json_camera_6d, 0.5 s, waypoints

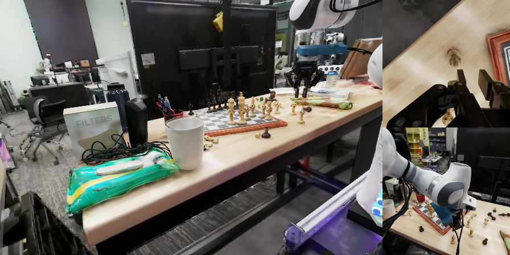R 424 -127 732, 5 95 31, -99 0 15, 24. Camera 266, -8 -94 -32
{"arm": {"position": [0.424, -0.127, 0.732], "rotation": [-0.139, 0.309, -0.941, -0.989, 0.001, 0.146], "gripper": 0.024}}

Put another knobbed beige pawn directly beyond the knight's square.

{"arm": {"position": [0.436, -0.125, 0.729], "rotation": [-0.138, 0.328, -0.935, -0.988, 0.025, 0.154], "gripper": 0.024}}
